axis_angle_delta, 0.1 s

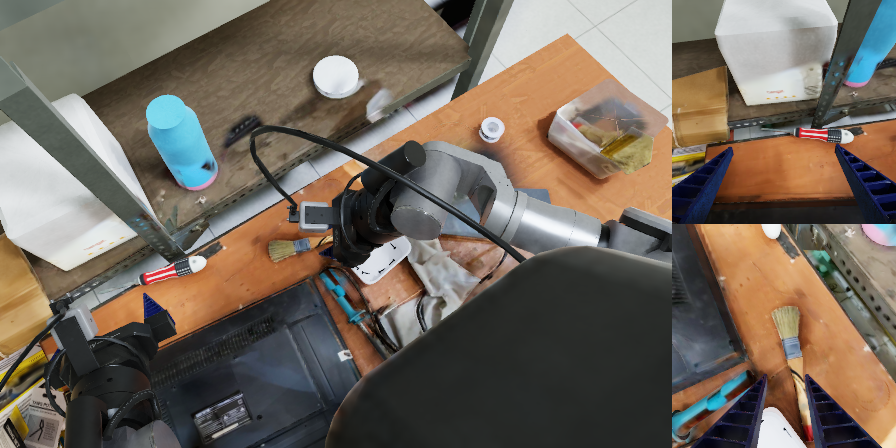R 388 -114 58, 33 46 -83, 84 -55 3, 40. L 445 216 162, 82 -13 -56, -17 -99 -2, 103. Camera 146 29 922, 28 -20 -94, -58 -82 0

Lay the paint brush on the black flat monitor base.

right position: 1.1 0.8 -1.0; rotation: -0.08 0.26 0.96 4.1; gripper: 4.0
